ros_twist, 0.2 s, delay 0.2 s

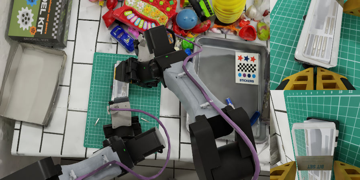R 355 38 44, -3 63 -77, 3 -77 -64, 44. L 250 42 17, 69 20 -69, 27 -96 -1, 0. Camera 143 -13 849, 21 2 -98, 10 -99 0

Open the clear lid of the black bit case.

right_twist: {linear: {x: -0.001, y: -0.009, z: 0.001}, angular: {x: 0.36, y: 0.00, z: 0.00}}
right_gripper: {position: 0.039}
left_twist: {linear: {x: 0.000, y: 0.000, z: 0.000}, angular: {x: 0.00, y: 0.00, z: 0.00}}
left_gripper: {position: 0.000}
